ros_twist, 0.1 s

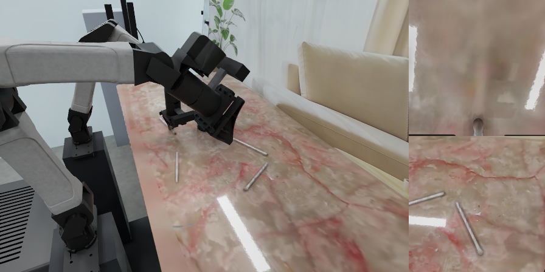R 368 -222 211, 74 4 -67, 7 -100 2, 37. L 336 185 12, 0 1 -100, -99 -17 0, 6. Camera 142 -631 530, 32 76 -56, 92 -39 0

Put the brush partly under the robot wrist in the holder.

right_twist: {linear: {x: 0.090, y: 0.003, z: -0.096}, angular: {x: -0.03, y: 0.11, z: 0.35}}
right_gripper: {position: 0.038}
left_twist: {linear: {x: 0.014, y: -0.009, z: 0.072}, angular: {x: -0.10, y: -0.03, z: 0.07}}
left_gripper: {position: 0.000}
